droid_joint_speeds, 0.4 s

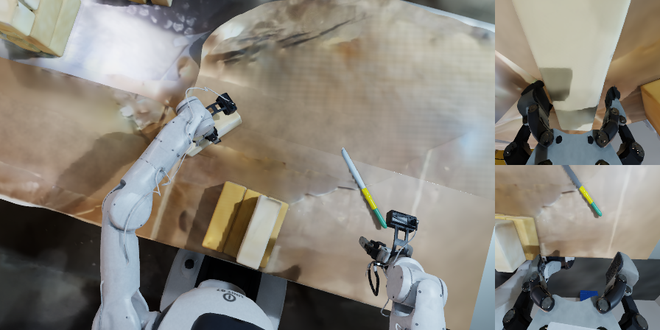R joints -78 61 85 -110 60 7 59, 369 -367 316, 25 0 -97, 0 -100 0, 116. L joints -12 -72 32 -43 -22 -20 -67, 577 227 76, 5 -4 -100, -62 -78 0, 102. Camera 412 31 1331, 6 2 -100, 28 -96 0

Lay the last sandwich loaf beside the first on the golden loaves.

[0.00, -0.01, -0.02, 0.02, -0.01, -0.02, 0.01, 0.03, 0.00, 0.00, 0.00, 0.00, 0.00, 0.00, 0.00, 0.16]
